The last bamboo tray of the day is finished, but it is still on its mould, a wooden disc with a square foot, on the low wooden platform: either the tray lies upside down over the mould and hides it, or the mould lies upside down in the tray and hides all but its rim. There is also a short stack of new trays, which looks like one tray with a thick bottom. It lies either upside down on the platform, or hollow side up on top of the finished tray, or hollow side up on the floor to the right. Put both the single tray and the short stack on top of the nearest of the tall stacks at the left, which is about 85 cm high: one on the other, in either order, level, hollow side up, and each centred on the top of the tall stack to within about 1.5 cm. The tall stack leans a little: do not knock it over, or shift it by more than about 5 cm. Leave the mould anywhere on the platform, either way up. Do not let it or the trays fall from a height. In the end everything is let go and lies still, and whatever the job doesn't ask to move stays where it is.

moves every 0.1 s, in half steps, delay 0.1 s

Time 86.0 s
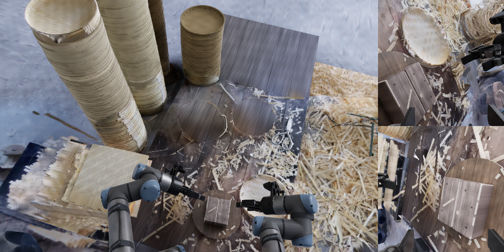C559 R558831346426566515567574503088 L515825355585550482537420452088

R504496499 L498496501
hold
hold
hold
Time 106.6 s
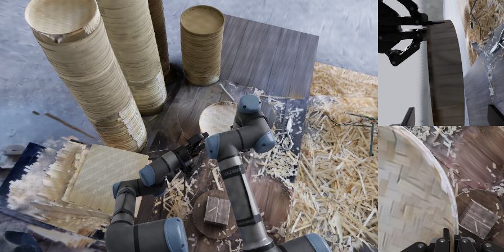C559 R551779394501600500534500406007 L522779406580507559495600496088

L508498510
L507498508503500497500
L507498508
L507500508503500497500
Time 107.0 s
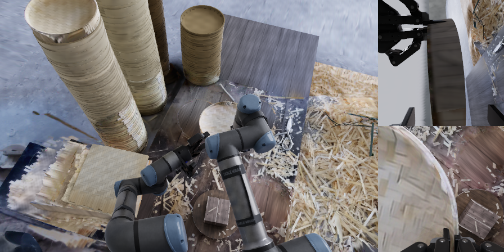C559 R551779394501600500534500406007 L523779407580505560496600497088

L507500508
L504500507
L504498507503500497500
L504498507
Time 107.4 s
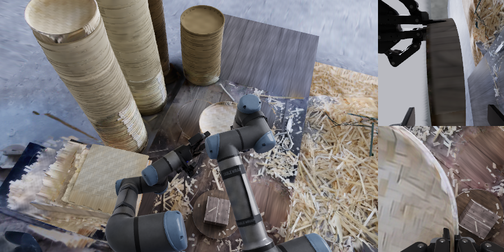C559 R551779394501600500534500406007 L524779407580503559497600498088

L504498507503500497500
L507498508
L507498508503498495500
L504498507
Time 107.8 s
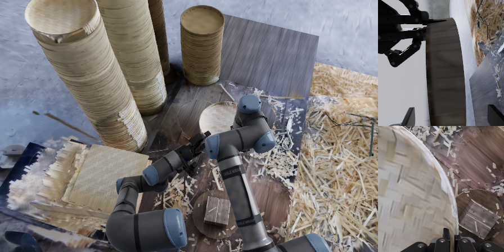C559 R551779394501600500534500406007 L525779408580502559499600499088

L504498505
L501498504
hold
hold
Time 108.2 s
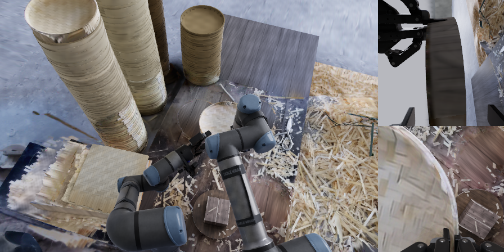C559 R551779394501600500534500406007 L525779408580500560500600500088

hold
hold
L498500501500500500460
L500500500500500500460
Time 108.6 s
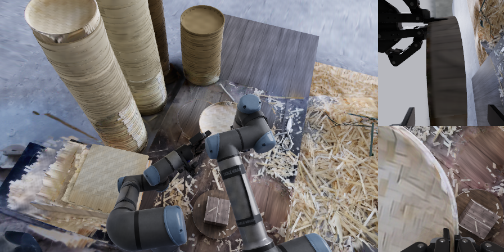C559 R551779394501600500534500406007 L525779409580500560500600500088

L500500500500500500460
hold
L500500500500502500460
L500500500500500500460
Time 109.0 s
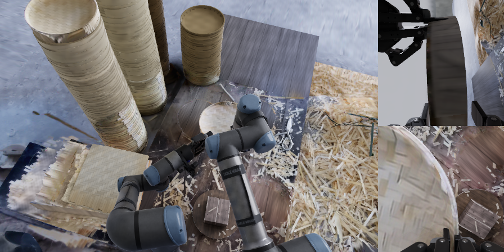C559 R551779394501600500534500406007 L525779409580500560500600500052

L500500500500500500460
L500500500500500500460
L500500500500500500468
L500500500500500500470
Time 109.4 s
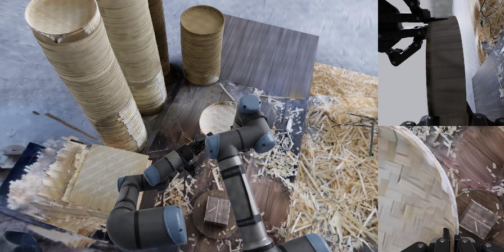C559 R551779394501600500534500406007 L525779409580500560501600500031

L500500500500500500470
L500500500500500500470
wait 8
R500500500500500500533
R500500500500500500533
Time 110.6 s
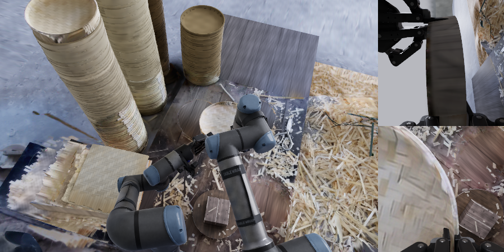C559 R551779394501600500534500406007 L525779409580500560501600500031

R500500500500500500533
R500500500500500500533
R500500500500500500528
R500500500500500500512
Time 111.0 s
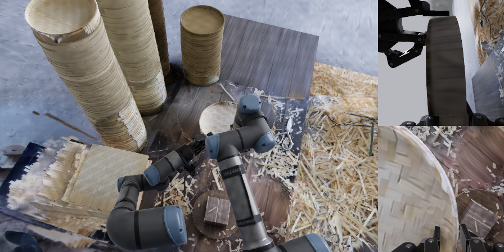C559 R551779394501600500534500406034 L525779409580500560501600500031

hold
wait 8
R501462497
R501422497
R517398474
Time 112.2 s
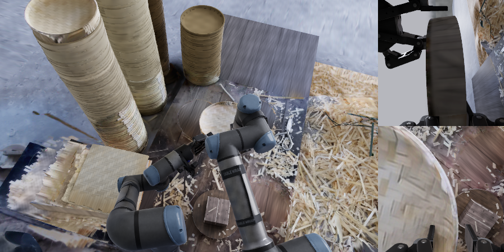C559 R551778393500600500534500406040 L525779409580500560501600500031

R530386450
R546388424
R557394405
R566394392
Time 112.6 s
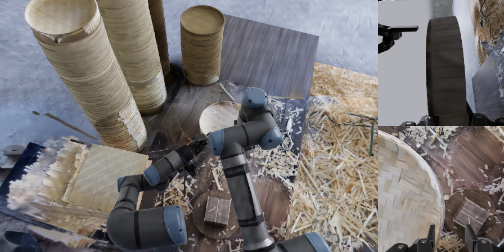C559 R554766389501600500534500406040 L525779409580500560501600500031

R568398387
R569400383
R571402382
R554426409
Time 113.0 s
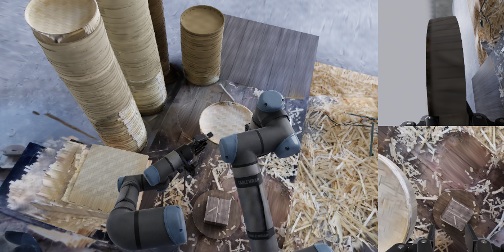C559 R562754376501600500534500406040 L525779409580500560501600500031

R536448438
R522470463
R511484482
R505492490
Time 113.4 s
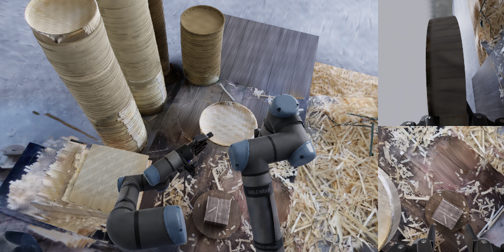C559 R567747367501600500534500406040 L525779409580500560501600500031

R503494495
R501496497
hold
hold
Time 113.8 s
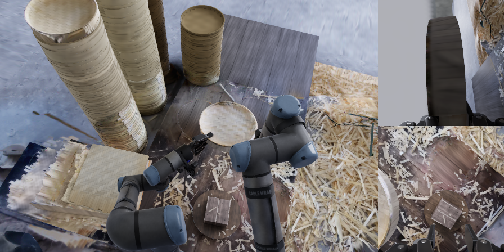C559 R568746366501600500534500406040 L525779409580500560501600500031

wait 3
L476464485
L454428469
L424398462498490501490
L403380460498480501490
L387372463498468501490
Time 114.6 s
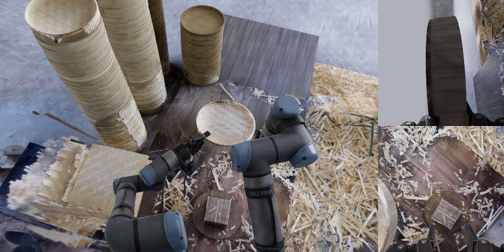C559 R568745366500600500534500406040 L520772406579500561500600500031

L378370468498460501490
L372370470498456501490
L369372474498452501490
L367372474498452501490
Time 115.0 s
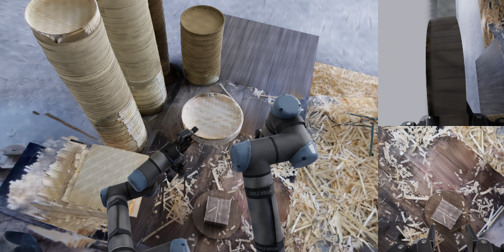C559 R568746366500600500534500406040 L506756403569500572500600499031

L399404481501462502490
L399402481501462502490
L394398480501462502490
L384388479498458501490
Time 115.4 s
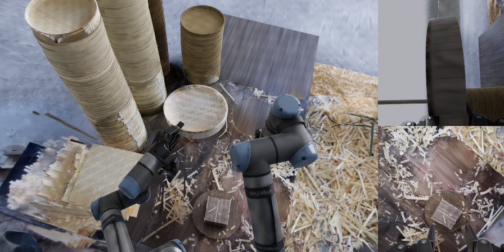C559 R568746366500600500534500406040 L492743400556501583500600499031

L374378476498454501490
L370372475498452501490
L401402480498464501490
L399400481500464500490
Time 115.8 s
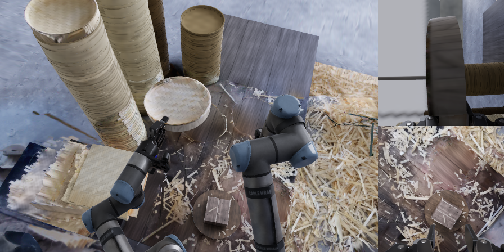C559 R568746366501600500534500406040 L478729398540502592500600498031

L396398479500462500490
L385386477500458500490
L374378476498454501490
L370372475498452501490
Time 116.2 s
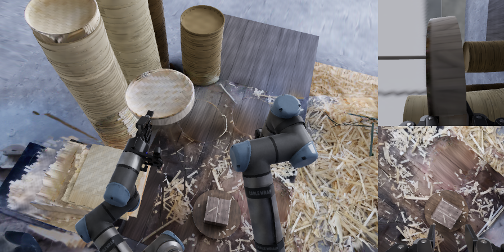C559 R568746366501600500534500406040 L465717396525502597500600498031

L367370474499452503490
L400400478499464503490
L398400479499464503490
L396398477498462501490
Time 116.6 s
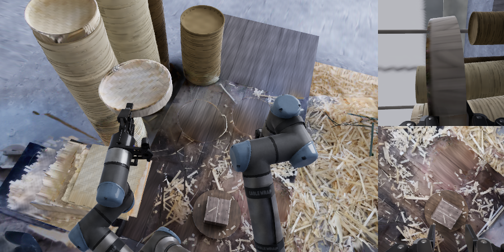C559 R568746366501600500534500406040 L450702393506503600500600497031

L388384480500460500490
L379374485500458500490
L380364495500460500490
L383356503500464500490
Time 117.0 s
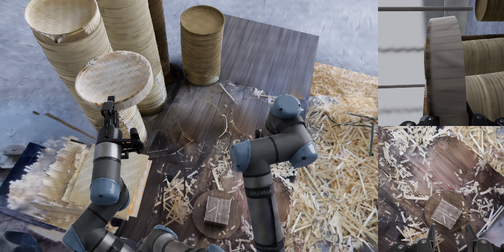C559 R568746366501600500534500406040 L437689391490503599500600497031

L411388506500474500490
L420384518503478501490
L425380529503482501490
L425366541503486501490
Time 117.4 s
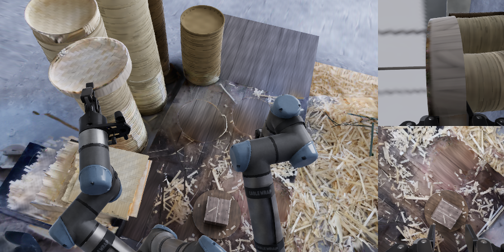C559 R568746366501600500534500406040 L425674392478503597501600497031

L425354552504488501490
L424346558504490501490
L425342560504490501490
L444380548504492501490
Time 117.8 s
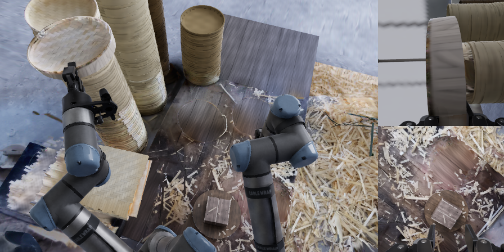C559 R568746366501600500534500406040 L415657398472501596500600499031

L463418533
L479454520
L490478509
L497490503
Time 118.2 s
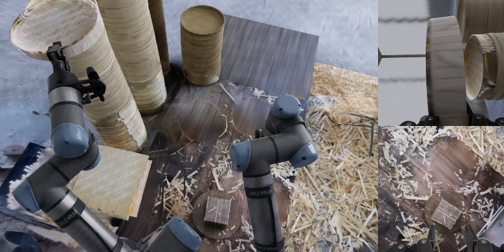C559 R568746366501600500534500406040 L410645402470500595500600500031

L498496501
hold
hold
hold
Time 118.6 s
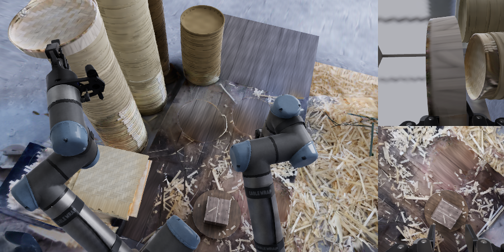C559 R568746366501600500534500406040 L409644403469500595500600500031

hold
L485510524
L447536589
L410576675
L395620756
L416606724
L436626740
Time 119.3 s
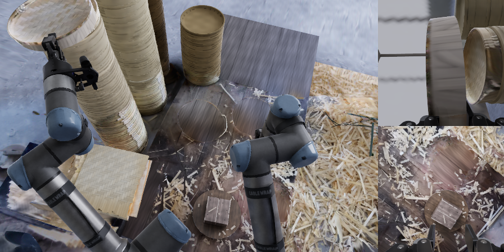C559 R568746366501600500534500406040 L400651419469500595500600500031

L464596672
L479586648
L490560598
L495538563
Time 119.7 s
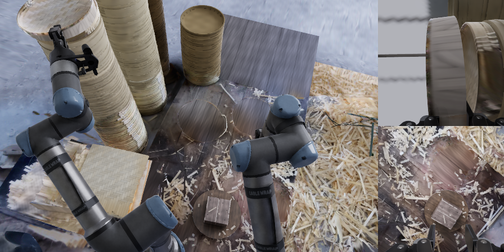C559 R568746366501600500534500406040 L394664443469500595500600500031

L499522534
L499510517
L501504508
L501502504
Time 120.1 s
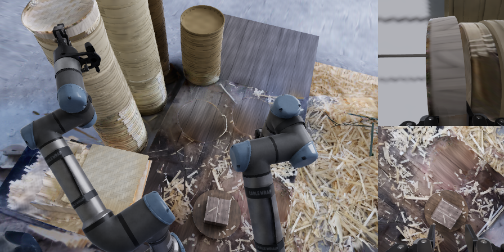C559 R568746366501600500534500406040 L394668448469500595500600500031

hold
hold
hold
hold
L500500500500500500540
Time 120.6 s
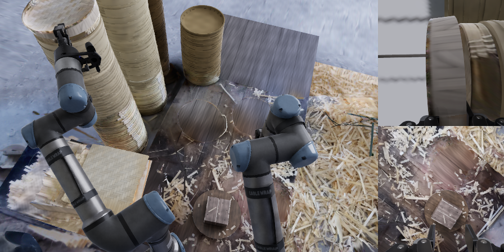C559 R568746366501600500534500406040 L394668449470500595500600500031

L500500500500500500540
L500500500500500500540
L500500500500500500540
L500500500500500500540
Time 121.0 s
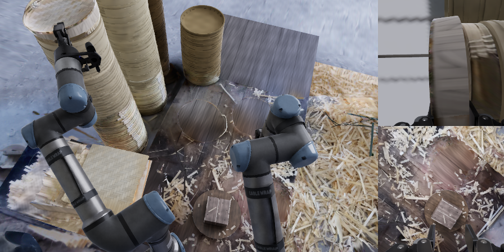C559 R568746366501600500534500406040 L394668449470500595500600500050

L500500500500500500530
L500500500500500500517
L500500500500500500517
L500500500500500500507
